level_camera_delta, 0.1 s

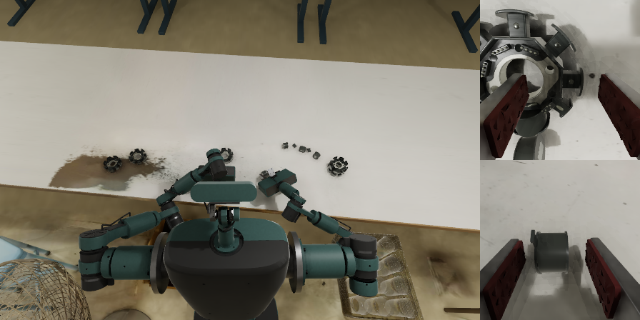R 109 1123 541, -37 63 68, 88 0 48, 39. L -109 1116 487, 0 100 0, -100 0 4, 44. Camera 1155, -1 88 48, 100 1 0

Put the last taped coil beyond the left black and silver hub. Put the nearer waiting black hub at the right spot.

R518467493500504500501 L457478514506489501499
